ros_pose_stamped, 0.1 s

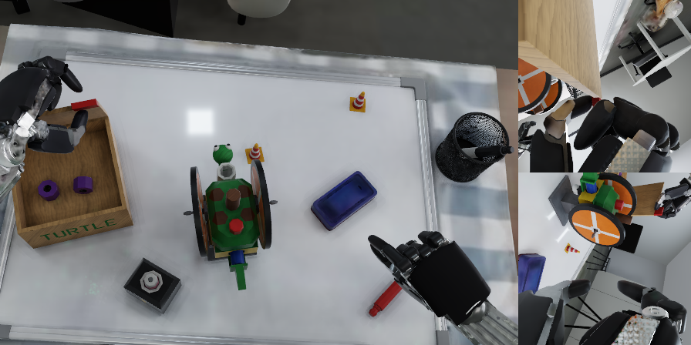R 358 -113 181, 55 79 -26, -7 35 93, 28, tips 16 20 147, -1 70 141, -6 41 89, -15 37 86, -37 37 81. L 471 278 240, 51 -71 -49, 83 27 49, 21, tips 41 22 135, 55 68 123, 45 47 85, 53 47 79, 68 35 63. Camera 133 65 881, 39 -3 -92, 12 -99 8
right_pose: {position: {x: 0.3576, y: -0.1130, z: 0.1813}, orientation: {x: 0.138, y: 0.782, z: 0.552, w: 0.255}}
right_gripper: {position: 0.0280}
right_thumb: {thumb_x: 0.0162, thumb_y: 0.0200, thumb_z: 0.1470}
right_index: {index_x: -0.0015, index_y: 0.0699, index_z: 0.1410}
right_middle: {middle_x: -0.0061, middle_y: 0.0405, middle_z: 0.0886}
right_ring: {ring_x: -0.0154, ring_y: 0.0373, ring_z: 0.0863}
right_little: {little_x: -0.0368, little_y: 0.0367, little_z: 0.0811}
left_pose: {position: {x: 0.4706, y: 0.2778, z: 0.2399}, orientation: {x: 0.599, y: 0.620, z: -0.088, w: 0.498}}
left_gripper: {position: 0.0215}
left_thumb: {thumb_x: 0.0410, thumb_y: 0.0222, thumb_z: 0.1349}
left_index: {index_x: 0.0550, index_y: 0.0683, index_z: 0.1230}
left_middle: {middle_x: 0.0446, middle_y: 0.0467, middle_z: 0.0846}
left_ring: {ring_x: 0.0533, ring_y: 0.0469, ring_z: 0.0793}
left_little: {little_x: 0.0677, little_y: 0.0352, little_z: 0.0625}

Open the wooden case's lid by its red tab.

right_pose: {position: {x: 0.3579, y: -0.1132, z: 0.1815}, orientation: {x: 0.137, y: 0.782, z: 0.552, w: 0.256}}
right_gripper: {position: 0.0315}
right_thumb: {thumb_x: 0.0162, thumb_y: 0.0205, thumb_z: 0.1469}
right_index: {index_x: -0.0014, index_y: 0.0695, index_z: 0.1409}
left_pose: {position: {x: 0.5009, y: 0.2884, z: 0.2533}, orientation: {x: 0.586, y: 0.634, z: -0.128, w: 0.489}}
left_gripper: {position: 0.0187}
left_thumb: {thumb_x: 0.0410, thumb_y: 0.0221, thumb_z: 0.1349}
left_index: {index_x: 0.0550, index_y: 0.0684, index_z: 0.1231}
